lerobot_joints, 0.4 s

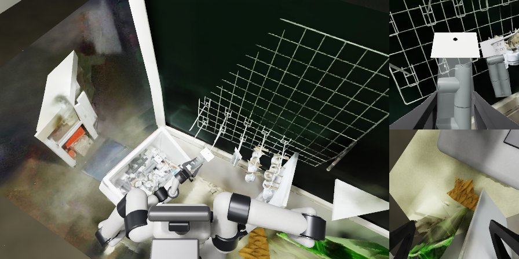R joints -61 96 -123 -142 -38 26 -59, 19 -234 578, -40 -7 -91, 84 37 -40, 89. L joints 19 49 -41 -140 -13 -15 4, 319 -56 732, 62 -75 23, -69 -66 -30, 39. Camera -126 -45 1822, 50 1 -86, 1 -100 0
{"right_j1.pos": -60.6, "right_j2.pos": 96.5, "right_j3.pos": -123.0, "right_j4.pos": -142.3, "right_j5.pos": -38.0, "right_j6.pos": 26.2, "right_j7.pos": -58.5, "right_grip.pos": 99, "left_j1.pos": 19.5, "left_j2.pos": 49.5, "left_j3.pos": -41.4, "left_j4.pos": -140.5, "left_j5.pos": -12.7, "left_j6.pos": -14.7, "left_j7.pos": 4.1, "left_grip.pos": 44}

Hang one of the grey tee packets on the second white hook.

{"right_j1.pos": -60.6, "right_j2.pos": 96.5, "right_j3.pos": -123.0, "right_j4.pos": -142.3, "right_j5.pos": -38.0, "right_j6.pos": 26.2, "right_j7.pos": -58.5, "right_grip.pos": 99, "left_j1.pos": 19.1, "left_j2.pos": 50.5, "left_j3.pos": -40.7, "left_j4.pos": -139.3, "left_j5.pos": -11.5, "left_j6.pos": -15.1, "left_j7.pos": 3.5, "left_grip.pos": 31}
